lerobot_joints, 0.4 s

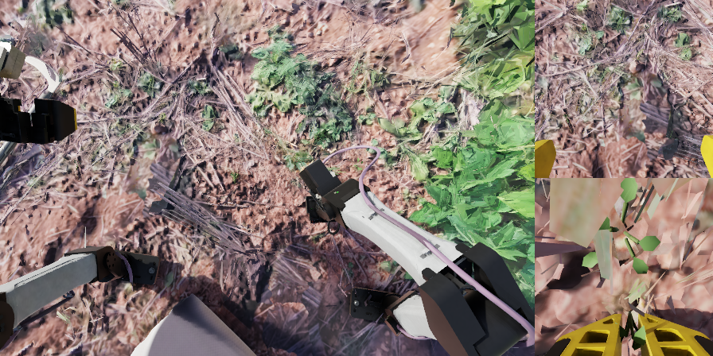R joints 41 105 55 -40 0 30, 215 -154 18, -1 -1 -100, 21 -98 1, 10. L joints 13 78 98 -84 7 12, 277 391 341, 45 -1 -89, 0 -100 2, 94. Camera 142 -15 762, 19 3 -98, 15 -99 0
{"right_j1.pos": 41.5, "right_j2.pos": 105.4, "right_j3.pos": 54.7, "right_j4.pos": -39.9, "right_j5.pos": 0.0, "right_j6.pos": 29.6, "right_grip.pos": 11, "left_j1.pos": 13.2, "left_j2.pos": 78.4, "left_j3.pos": 98.5, "left_j4.pos": -84.1, "left_j5.pos": 6.9, "left_j6.pos": 11.7, "left_grip.pos": 100}

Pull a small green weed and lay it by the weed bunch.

{"right_j1.pos": 43.7, "right_j2.pos": 100.9, "right_j3.pos": 63.2, "right_j4.pos": -51.5, "right_j5.pos": 0.9, "right_j6.pos": 31.5, "right_grip.pos": 0, "left_j1.pos": 13.2, "left_j2.pos": 78.4, "left_j3.pos": 98.5, "left_j4.pos": -84.1, "left_j5.pos": 6.9, "left_j6.pos": 11.7, "left_grip.pos": 100}
